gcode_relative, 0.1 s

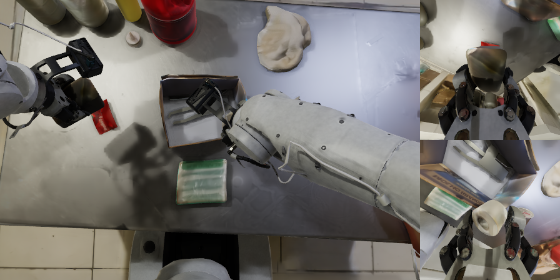R 404 -72 147, 16 11 -98, 76 -64 6, 72. L 434 282 203, 10 -14 -99, -80 -60 0, 59. Camera 299 2 861, 9 -2 -100, 2 -100 2

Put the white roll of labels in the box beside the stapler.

T1 G91 G1 X6.8 Y4.9 Z1.0 A0.0 B-0.3 C-3.9 S30.2
T2 G91 G1 X0.0 Y0.0 Z0.0 A0.0 B0.0 C0.0 S18.0
